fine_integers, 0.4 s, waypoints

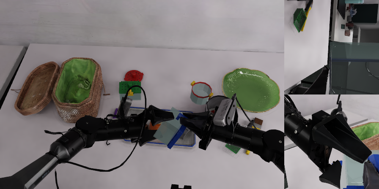R 199 -38 332, 40 90 -17, 90 -42 -15, 13. L 207 21 282, 31 -91 -28, 3 -28 96, 92. Camera -217 56 957, 62 4 -78, 6 -100 0
19852,-3822,33212,-16968,-9363,-13023,1285,20713,2143,28153,18467,2502,2715,9210

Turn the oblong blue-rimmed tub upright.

19851,-3822,33212,-16968,-9363,-13023,0,20663,4856,28426,18748,2286,2873,9940
